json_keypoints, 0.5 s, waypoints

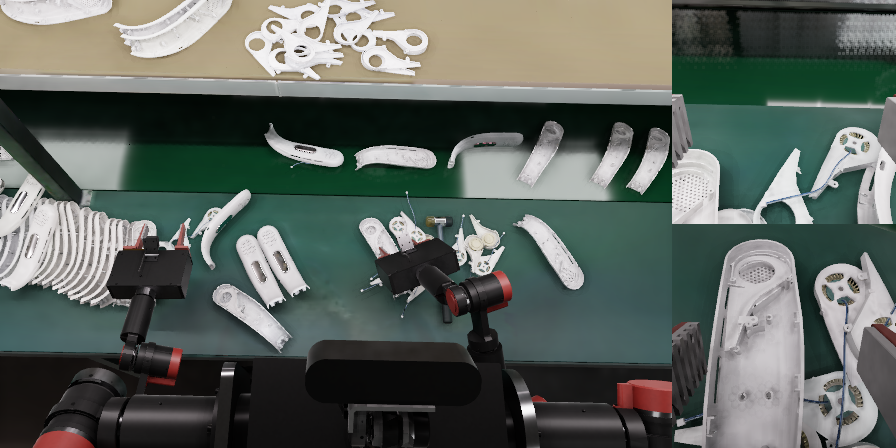R 385 -85 88, 59 24 -77, 38 -93 1, 57. L 397 407 127, 94 1 -35, 2 -100 2, 70. Camera -23 56 1202, 38 -1 -92, 2 -100 1
{"right": {"points": [313.3, -113.2, 179.8, 370.2, -49.3, 87.3, 399.0, -120.3, 87.7]}, "left": {"points": [284.4, 405.9, 169.6, 397.5, 362.1, 128.1, 395.9, 452.0, 126.5]}}

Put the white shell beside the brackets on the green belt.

{"right": {"points": [304.5, -106.0, 176.1, 358.3, -36.9, 83.9, 391.9, -114.3, 84.1]}, "left": {"points": [284.4, 405.9, 169.5, 397.5, 362.1, 128.0, 395.9, 452.1, 126.4]}}
